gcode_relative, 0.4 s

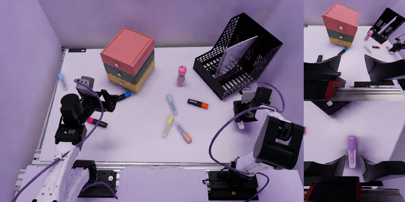R 290 -391 23, 50 3 -87, 9 -100 1, 50. L 290 220 237, 89 -41 -19, -35 -89 28, 82. Camera -171 25 972, 50 2 -86, 1 -100 -1

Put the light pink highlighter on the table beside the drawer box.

T1 G91 G1 X-0.1 Y0.6 Z-1.2 A0.1 B0.2 C0.1 S0.0
